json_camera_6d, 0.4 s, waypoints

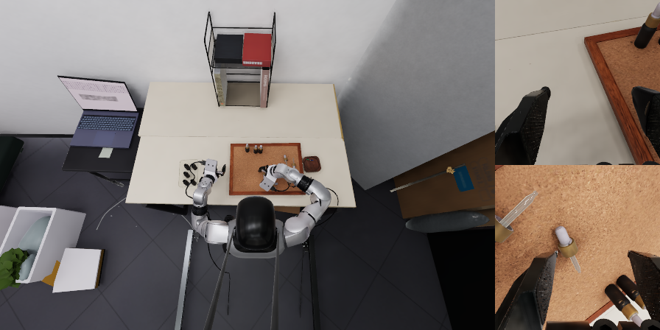R 85 43 1013, -36 13 92, -81 -53 -24, 57. L -148 -3 1008, 23 -61 76, 97 22 -12, 64. Camera 1045, -1 -36 -93
{"right": {"position": [0.085, 0.043, 1.013], "rotation": [-0.456, 0.838, -0.299, -0.815, -0.528, -0.240], "gripper": 0.057}, "left": {"position": [-0.148, -0.003, 1.008], "rotation": [0.099, -0.763, -0.638, 0.967, 0.224, -0.118], "gripper": 0.064}}

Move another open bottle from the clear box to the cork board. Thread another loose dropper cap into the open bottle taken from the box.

{"right": {"position": [0.090, 0.037, 1.026], "rotation": [-0.174, 0.984, -0.044, -0.985, -0.174, 0.001], "gripper": 0.058}, "left": {"position": [-0.265, 0.064, 0.991], "rotation": [0.014, -0.833, -0.553, 0.998, 0.046, -0.044], "gripper": 0.065}}
